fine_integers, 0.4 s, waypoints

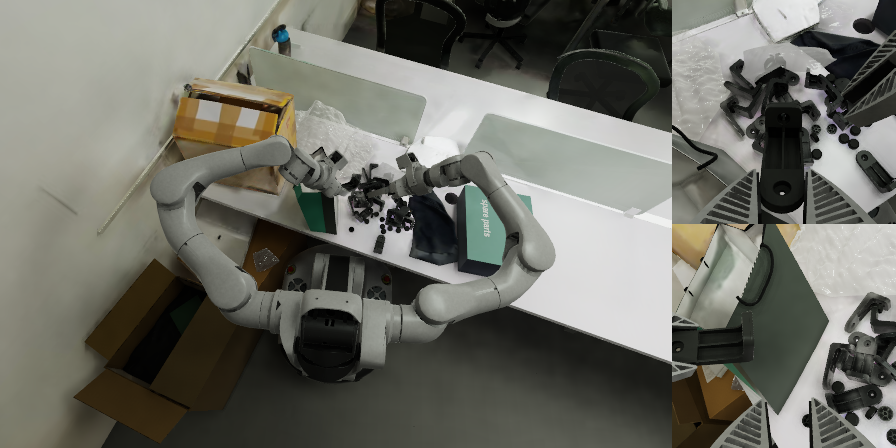R 503 -108 247, 18 61 -77, 56 -71 -44, 31. L 495 11 276, 38 -34 -86, -69 -72 -2, 35. Camera -178 -13 1317, 45 3 -89, 9 -100 2
50335,-10772,24694,-24191,-6680,-4743,3102,49469,1063,27601,26605,-10720,7369,3467

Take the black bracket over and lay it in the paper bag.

49918,-11178,12685,-28283,-9068,-2190,3186,53087,9637,28777,30913,-5651,7618,1960
